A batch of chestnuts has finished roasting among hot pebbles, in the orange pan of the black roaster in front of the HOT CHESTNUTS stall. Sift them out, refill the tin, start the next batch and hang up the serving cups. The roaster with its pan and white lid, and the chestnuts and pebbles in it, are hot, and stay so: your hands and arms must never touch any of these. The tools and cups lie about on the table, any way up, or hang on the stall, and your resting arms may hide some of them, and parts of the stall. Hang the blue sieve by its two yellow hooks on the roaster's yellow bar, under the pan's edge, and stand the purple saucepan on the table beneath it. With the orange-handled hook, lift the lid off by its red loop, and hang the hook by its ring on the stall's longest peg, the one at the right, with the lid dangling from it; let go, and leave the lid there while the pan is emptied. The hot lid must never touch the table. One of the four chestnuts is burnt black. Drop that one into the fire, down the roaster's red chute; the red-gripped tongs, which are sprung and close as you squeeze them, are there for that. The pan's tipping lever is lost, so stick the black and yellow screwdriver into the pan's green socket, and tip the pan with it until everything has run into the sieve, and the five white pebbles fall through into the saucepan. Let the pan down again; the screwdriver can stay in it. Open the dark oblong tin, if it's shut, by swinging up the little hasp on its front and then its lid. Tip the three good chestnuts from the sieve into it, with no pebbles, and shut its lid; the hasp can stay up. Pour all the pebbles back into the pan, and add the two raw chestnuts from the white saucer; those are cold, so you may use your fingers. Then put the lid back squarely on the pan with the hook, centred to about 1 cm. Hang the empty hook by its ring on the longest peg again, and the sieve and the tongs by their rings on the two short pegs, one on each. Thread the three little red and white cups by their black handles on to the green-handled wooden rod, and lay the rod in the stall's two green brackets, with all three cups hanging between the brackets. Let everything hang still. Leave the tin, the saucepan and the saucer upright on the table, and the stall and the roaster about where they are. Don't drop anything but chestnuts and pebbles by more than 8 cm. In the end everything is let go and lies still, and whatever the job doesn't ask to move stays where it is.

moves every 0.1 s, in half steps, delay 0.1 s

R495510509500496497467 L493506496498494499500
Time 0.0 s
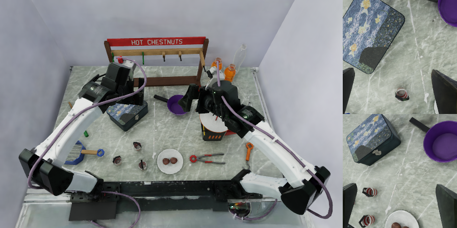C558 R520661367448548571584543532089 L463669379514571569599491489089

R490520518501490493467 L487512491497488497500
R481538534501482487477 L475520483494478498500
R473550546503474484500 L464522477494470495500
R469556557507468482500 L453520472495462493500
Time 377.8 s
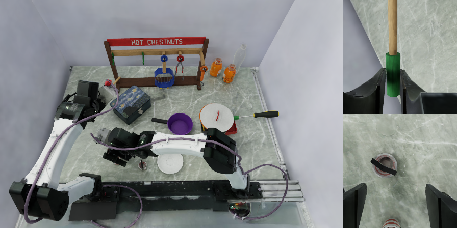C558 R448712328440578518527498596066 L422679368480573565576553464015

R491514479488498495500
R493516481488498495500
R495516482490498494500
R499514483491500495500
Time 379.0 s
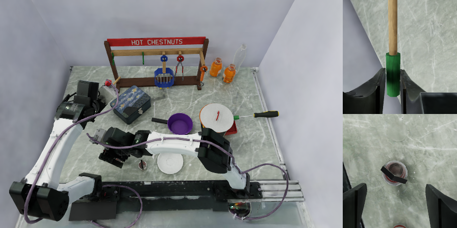C558 R445713326441580513525503597066 L422679368480573565576553464015

R504506495
R503506500
R503504503
R503504503
R502504501
R502504501
R502504501
R502504501
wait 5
R502502504500504500500 L507494514507510501490
R500500506499506502500 L516486527513520503490
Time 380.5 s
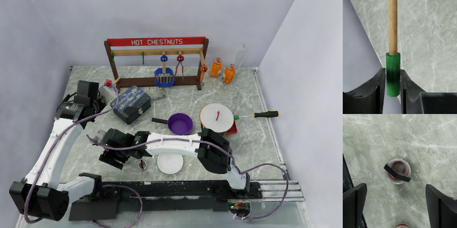C558 R445714325442580512525504597066 L422679368480573565576553463015

R499500507499516502500 L527482539519532506490
R501500508497524503500 L533480547523540507490
R501504508497536503500 L540482545526544507490
R502508507497544503500 L541488541526546507490
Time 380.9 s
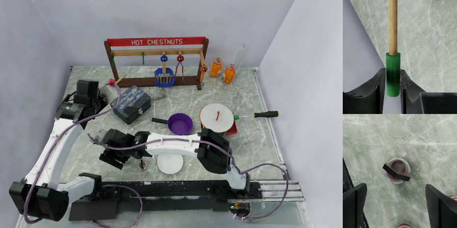C558 R446715325443581514531505595066 L425676372487569571569558457015

R502512504499550504500 L541490538525544508490
R502514504499554504500 L541488538525542508490
R497514503499554504500 L542482540526542507490
R489510504500550506500 L545478539529544507490
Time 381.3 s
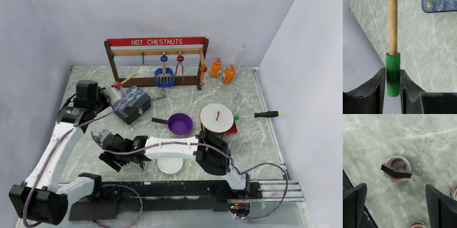C558 R446717325446581524549507587066 L430674377499562579558565450015

R483510507502540507500 L551474539530548508490
R478506510503530508500 L554472539533552508490
R477504517503522508500 L556472536535554509490
R476506524505518510500 L558474534535554509490
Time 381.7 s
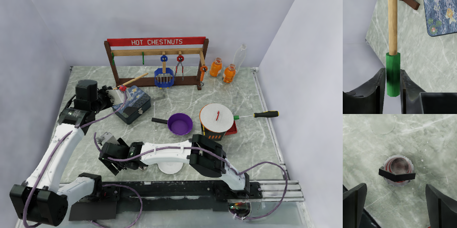C558 R445724324452582531563507578066 L437671382515553583544572446015

R472508523506516508500 L554472529536554510490
R472512523506516508500 L554470526538554512490
R474498520506512508500 L555474522538554512490
R477484517505510510500 L556478517538556512490
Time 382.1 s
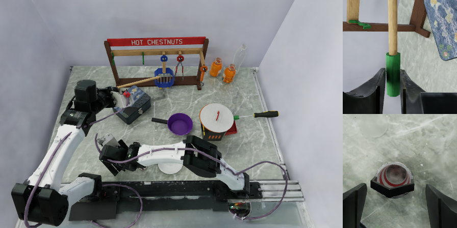C558 R444730325455583533567506574066 L445668385533543584526581448015

R476470516506508511500 L555484513535556512490
R476464516506506511500 L553490512535556512490
R477464517506506511460 L552500508531554511490
R480468514506506511460 L549508505528550511490
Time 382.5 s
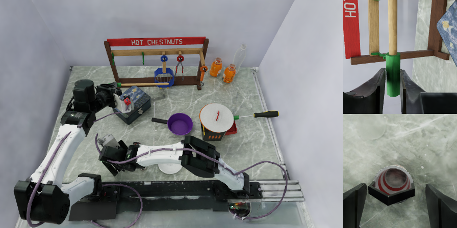C558 R443731326455583534568507573060 L452665387552533579509590457015

R484474512506504508471 L538514502520542507490
R489482509505504507488 L527518500517532504490
R499490504502502501488 L517518496511522502490
R507498501500500497488 L510518495506514500490
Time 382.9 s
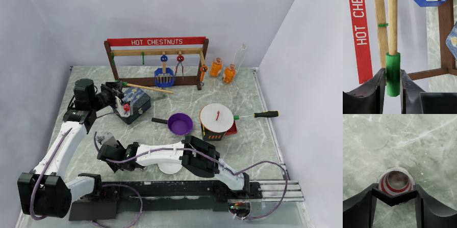C558 R442729327454581537569507572039 L457665387564528572498594465015

R513484498500500494490 L505514494503508500490
R515470498498500493490 L501514496
R515470498498500493490 L500518497
R513464498 L498518496
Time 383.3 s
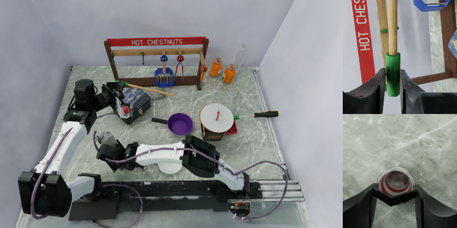C558 R441727328454581537569507572039 L458665387566527570496594467015

R511464496500498497490 L498516496
R508462497 L498512499
R507462498500498500490
R507458498
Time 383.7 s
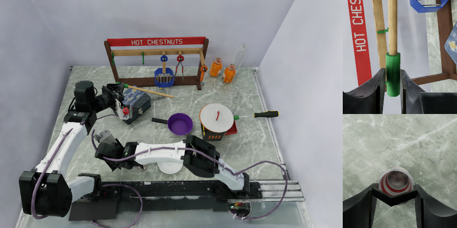C558 R441724328455581537570506572039 L457667387567527569497594467015

R505458497500498503490
R505456497
R505454497
R505454497
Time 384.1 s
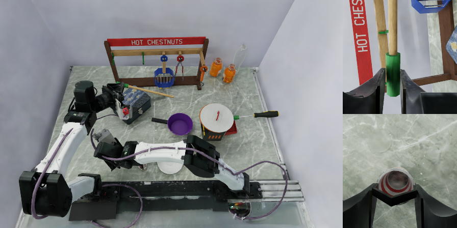C558 R440723328454581537570506572039 L458667387568526569497594467015

R505458497
R510466498
R511470496
R508470497
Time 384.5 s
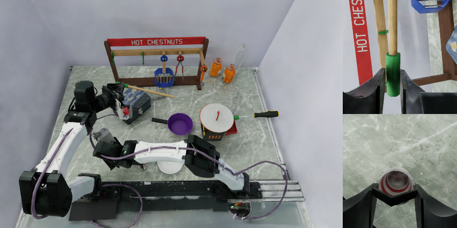C558 R440721328454581537570506572039 L458667387568526569497594467015

R504472498
R501482498
hold
R500510497
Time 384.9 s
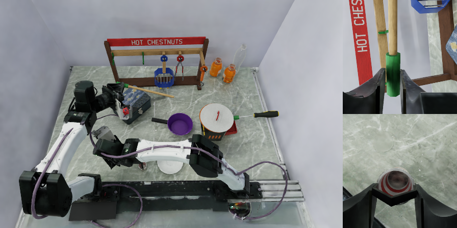C558 R441716328453580537569508572039 L458667387567526569497594467015

R501514498
R501512498
R500512497
R500512497
R500512500
R500512500
R500512500
R500512497
R517504499497498497490 L516496503501508498490
R534498500494496498490 L533490505504514498490
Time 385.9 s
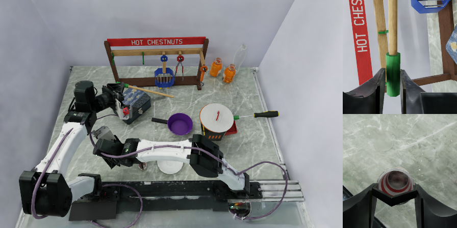C558 R441716327453580537569507572039 L458667387567526569497594467015

R561486503494494495490 L559486509507526498490
R577458506494494498490 L580472512511534496490
R553438512499498504490 L572458509515530498490
R549428508502494507490 L579442513520534496490
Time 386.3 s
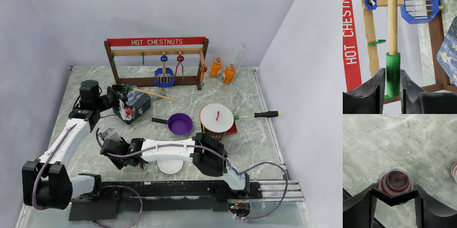C558 R450719327457584533568506574039 L463672388573530562494592462015

R554442502503490503490 L585434515522536496490
R561468497501490496490 L586436517521536494490
R569464499502486494490 L589444517518536495490
R577454500505484494490 L583448514518536495490
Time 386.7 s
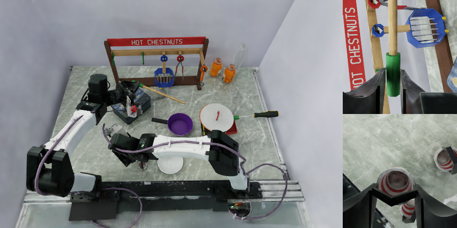C558 R457711327455583532564506576039 L473671391581527552491593465015

R590448497507480492490 L586444517518536495490
R569454497504484495490 L567448511518528495490
R569456497507482495490 L557450507518524495490
R575466496507478492490 L551450505515520495490
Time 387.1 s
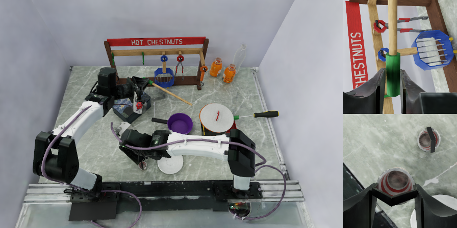C558 R467704327454583531558503581039 L482670394587526542488594468015

R593472494508474488490 L555448510515522495490
R578472496505478491490 L547450510515518495490
R576466498505478494490 L536458502514514496490
R579470500504476493490 L522462496511510496490
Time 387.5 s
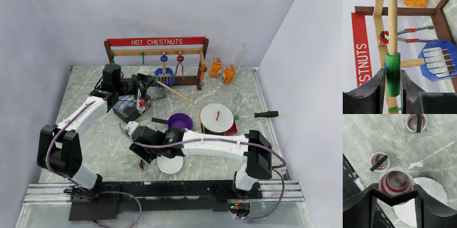C558 R479698326452583528549498587039 L488668396590524537487595470015

R596476499504472490490 L518460495512510495490
R578480499502476491490 L518460495512510495490
R577476500500478494490 L518460495512508495490
R577478503495480496490 L515464498511508496490
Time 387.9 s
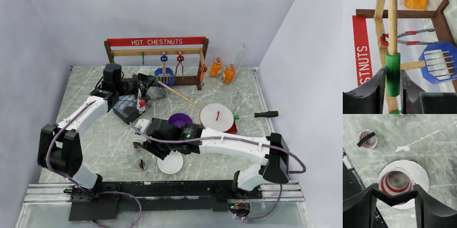C558 R489693327451583526540495591039 L488667395590523536487595472015

R591482508492480493490 L511474499510506498490
R575488502492484493490 L504486498
R571482501491488498490
R572484499487492499490 L500506500
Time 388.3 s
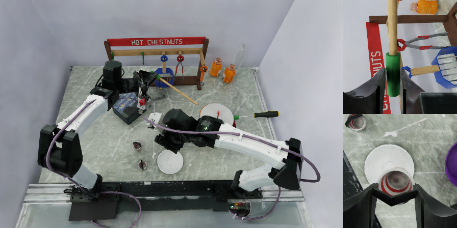C558 R501688331450583523536495593039 L490662395592520534487597477015

R583478506486496501490 L499506502
R571482504487498499490 L499506502
R568480498487500502490 L499506502
R568478498486502504490 L499506502
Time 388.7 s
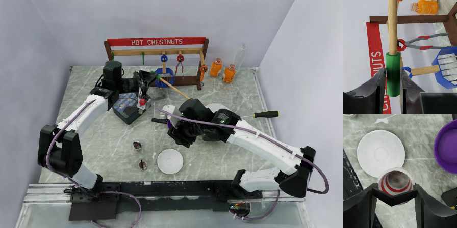C558 R511683334449583521537499593039 L490662395592520534487597478015

R564476500488504505490 L499506502
R571470506489510506490 L497506500
R568468504490510505490 L498504499
R571466516492516506490 L498504499
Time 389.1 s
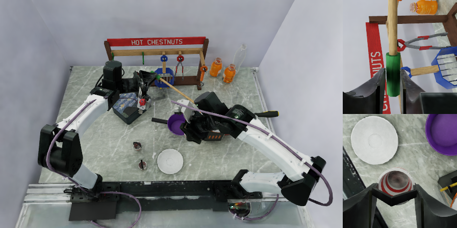C558 R522680337449584521543504590039 L490663395592520534487597477015

R573464529496522505490 L498504499
R570464535498526506490 L498504499
R559468538499524504490
R547472538499522504490 L498504499
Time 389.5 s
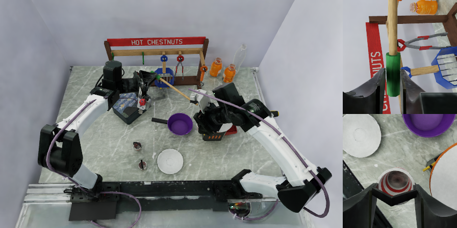C558 R534675344451583528556505583039 L490663395592520534487597477015

R532476533500518503490 L498504499
R514486520497510503490 L498504499
R496494520496504502490
R486498519 L498504499
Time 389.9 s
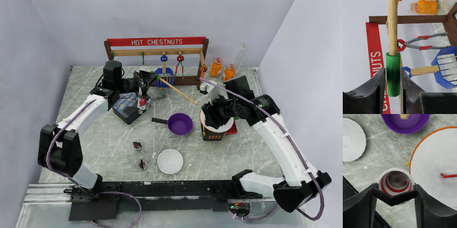C558 R539672350454582534564504576039 L490663395592520534487597477015

R480498523 L498504499
R483498520
R483494517
R480492517
